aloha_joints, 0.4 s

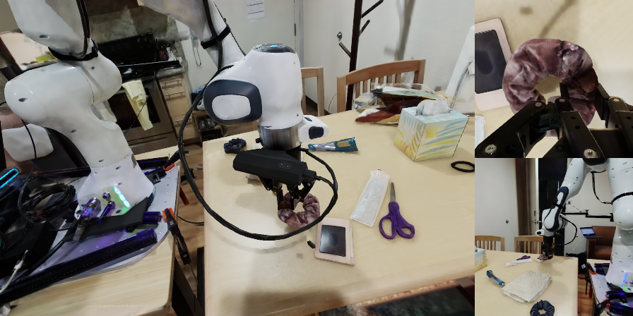R joints -27 16 1 -143 -3 160 -69, 428 -205 66, 1 -1 -100, -73 69 -2, 30. Camera 304 -603 471, 6 84 -53, 97 -17 -17
[-0.474, 0.284, 0.024, -2.490, -0.044, 2.799, -1.206, 0.34]

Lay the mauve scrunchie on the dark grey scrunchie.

[-0.483, 0.248, 0.036, -2.502, -0.030, 2.754, -1.214, 0.00]
